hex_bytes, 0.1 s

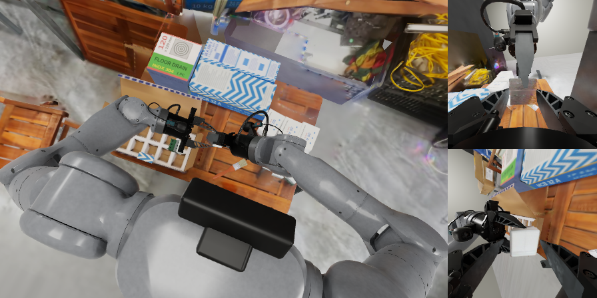R -17 827 199, -72 63 29, 63 77 -8, 68. L -27 837 208, 93 27 -24, -28 14 -95, 43. Camera 1021, 1 98 21, 100 -1 0

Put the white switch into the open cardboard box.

7FD8037CD8008008002DB800800800800800800FFF
